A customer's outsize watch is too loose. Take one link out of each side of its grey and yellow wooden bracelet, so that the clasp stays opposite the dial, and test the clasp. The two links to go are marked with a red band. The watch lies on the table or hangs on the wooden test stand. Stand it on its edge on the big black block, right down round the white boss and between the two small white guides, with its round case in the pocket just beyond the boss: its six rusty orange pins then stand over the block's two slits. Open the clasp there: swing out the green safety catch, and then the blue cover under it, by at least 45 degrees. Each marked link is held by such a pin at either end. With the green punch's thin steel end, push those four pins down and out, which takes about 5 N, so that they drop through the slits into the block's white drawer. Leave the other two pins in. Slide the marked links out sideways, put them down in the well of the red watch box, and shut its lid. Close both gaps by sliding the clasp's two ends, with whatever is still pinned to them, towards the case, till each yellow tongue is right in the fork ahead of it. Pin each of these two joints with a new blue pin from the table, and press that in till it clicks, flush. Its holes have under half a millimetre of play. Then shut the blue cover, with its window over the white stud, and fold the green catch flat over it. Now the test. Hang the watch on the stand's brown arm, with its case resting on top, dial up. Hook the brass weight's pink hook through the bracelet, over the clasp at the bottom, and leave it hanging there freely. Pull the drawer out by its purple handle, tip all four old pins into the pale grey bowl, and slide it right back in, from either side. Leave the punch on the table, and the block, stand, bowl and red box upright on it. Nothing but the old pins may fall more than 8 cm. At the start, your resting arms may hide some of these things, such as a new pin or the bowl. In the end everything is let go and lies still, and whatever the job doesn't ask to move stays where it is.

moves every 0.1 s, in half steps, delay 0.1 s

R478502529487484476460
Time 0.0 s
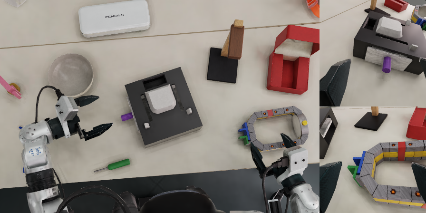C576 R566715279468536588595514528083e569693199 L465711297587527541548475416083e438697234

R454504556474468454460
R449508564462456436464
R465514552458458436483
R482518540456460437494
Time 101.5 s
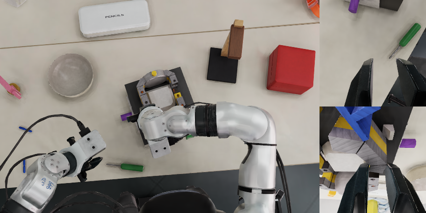C576 R491712295487592536405499469017e541658277 L462708270541587528556500417028e429653218

R499504510
R498504514
R499504510
R501504510
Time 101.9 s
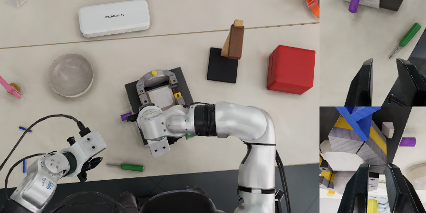C576 R491712296487592537405499468017e541658277 L462708270541587528556500417028e429653218

R501502508
R503502508
R503502508
R501502508
R501502508
R503502508
R501500508
R501500508
R503500508
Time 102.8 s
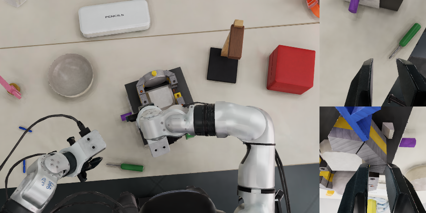C576 R491712296487592537405499468017e541658277 L462708270541587528556500417028e429653218

R503500506
R503500506
R503500506
R503500506
R503500505
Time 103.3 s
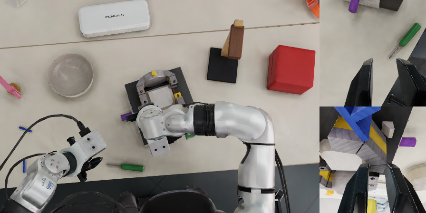C576 R490712296487592537405499468017e541658277 L462708270541587528556500417028e429653218

R503500505
R503500505
hold
hold
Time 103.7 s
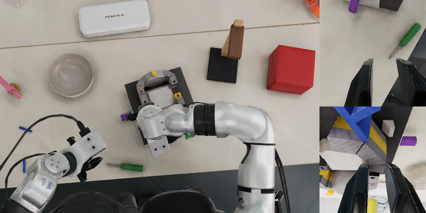C576 R490712296486592537405499469017e541658278 L462708270541587528556500417028e429653218

hold
R500500500502500500514
R498500500502500500510
R499500494494498497506
R495500489488494496500
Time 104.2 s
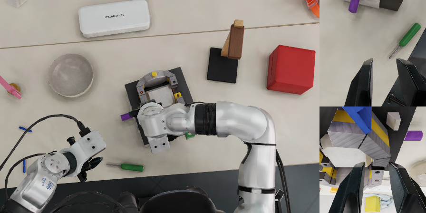C576 R491712299487591540404499472027e541658278 L462708270541587528556500417028e429653218

R496500487488494496500
R490500484492492499500
R488498482494492501500
R488498482496492501500
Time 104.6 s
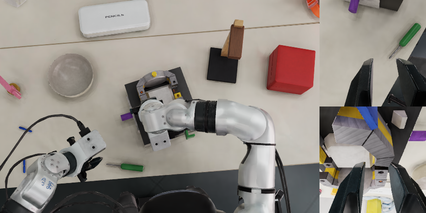C576 R492712299489592538404500472027e541658277 L462708270541587528556500417028e429653218

R488498482496494501500
R490498483496494501500
R492498487496494501500
R493498491
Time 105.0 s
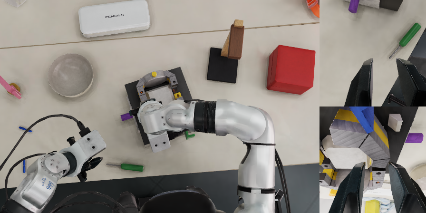C576 R491712298488593536405499470027e541658277 L462708270541587528556500417028e429653218

R497500495
hold
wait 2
R502502500500518500500
R504502499500534500500
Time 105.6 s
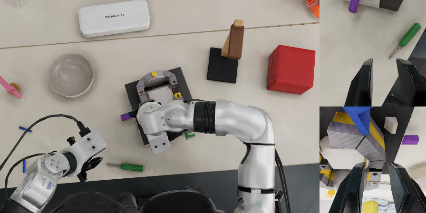C576 R491712297488593536404499471027e540658277 L462708270541587528556500417028e429653218

R504502499500530500500
R504504499498516500500
R504504499498506500500
R502504498
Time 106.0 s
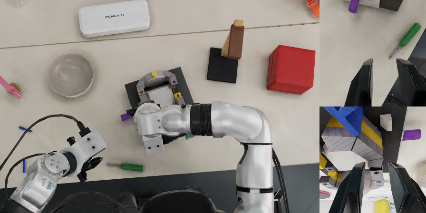C576 R491712297492593537402499482027e539658277 L462708270541587528556500417028e429653218

R504504501498502498492
R504504499498502498492
R502504500500502500486
R502502500500500500487
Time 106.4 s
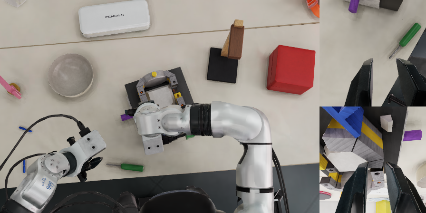C576 R491712297493593537401499484016e539658278 L462708270541587528556500417028e429653218

R500500500500500500490
R500500500500500500494
R500500500500500500494
R498500498504482501494
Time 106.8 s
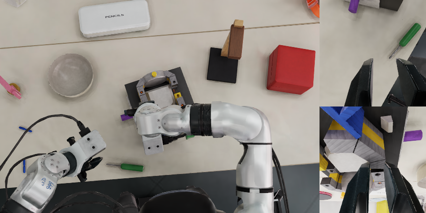C576 R491712297493593537401499484015e539658278 L462708270541587528556500417028e429653218

R498500498506464501490
R498500502508468501490
R501502504506482499490
R501504508504496499490
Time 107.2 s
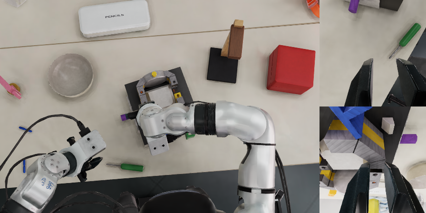C576 R490712297486592537405498469015e541658277 L462708270541587528556500417028e429653218

R501502510
R501502510
R501502506
R501502504
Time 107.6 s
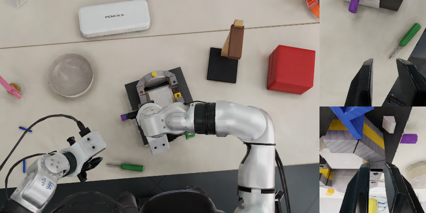C576 R490712297486592537405498469015e541658277 L462708270541587528556500417028e429653218

R501502504
R501502504
R501502504
R501502504
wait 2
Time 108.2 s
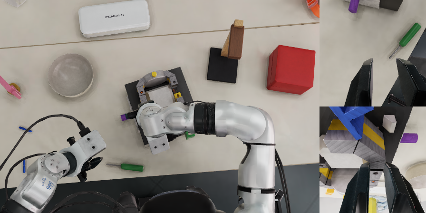C576 R490712298486591538405498468015e541658277 L462708270541587528556500417028e429653218

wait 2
R499502504
R499502506
R499500510502500498490
R501500510
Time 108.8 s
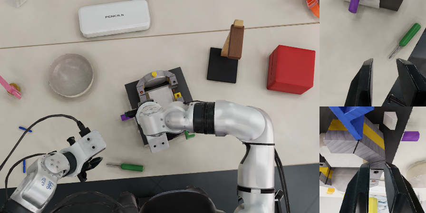C576 R490712299486591538405499469015e540658277 L462708270541587528556500417028e429653218

R501500508
R501500506
R501500506
R501500506
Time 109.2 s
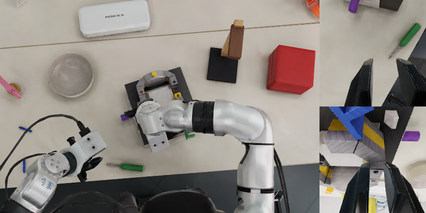C576 R490712299486591538405499468015e540658277 L462708270541587528556500417028e429653218

R501500506
R501500506
R501500506
R501500506
R501500506
R501500506
R501500506
R501500506
R501500506
R499500504502504502514
R500500502502504502512
R500488500502502500508
R497472494
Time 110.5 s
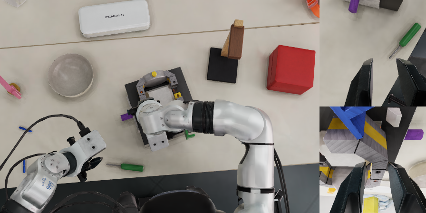C576 R490713300487591539405499470026e540657277 L462708270541587528556500417028e429653218

R497456494
R497446494
R543466498496498501500
R589486502492498501500
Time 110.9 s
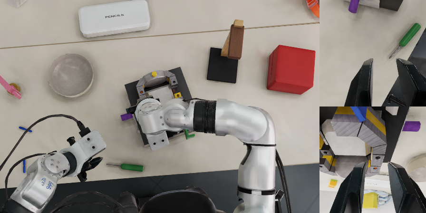C576 R492706301488590541405501470026e544655276 L462708270541587528556500417028e429653218

R617500500490496501500
R616508494490490499500
R572506494494490497500
R526504489496490497500e523510493
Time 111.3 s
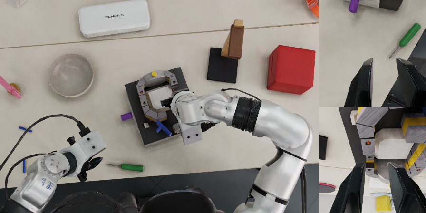C576 R514706303489592537404499472026e558654273 L462708270541587528556500417028e429653218

R495502489498492500500e502510502
R495496495
R494492497
R495494495
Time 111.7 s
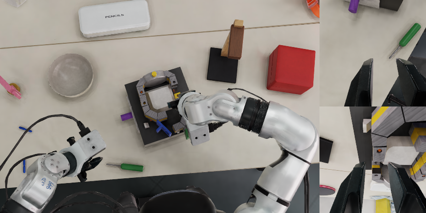C576 R514707301488593535405499469026e561655272 L462708270541587528556500417028e429653218

R496494497
R498496500
hold
hold
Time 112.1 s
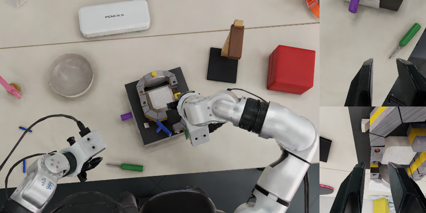C576 R513707301487593535405499468026e561655272 L462708270541587528556500417028e429653218

hold
R501518496
R501538490500500498500
R501546492
R501544496
